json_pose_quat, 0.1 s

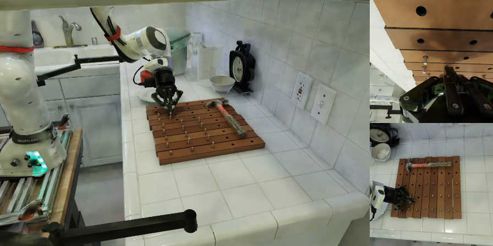R 474 26 45, 1 -67 -74, 100 4 -2, 4. Camera 344 -796 500, 19 83 -52, 97 -23 0
{"arm": {"position": [0.474, 0.026, 0.045], "rotation": [0.251, 0.644, 0.674, -0.258], "gripper": 0.004}}

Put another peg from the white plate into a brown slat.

{"arm": {"position": [0.478, 0.016, 0.059], "rotation": [0.271, 0.648, 0.660, -0.268], "gripper": 0.000}}
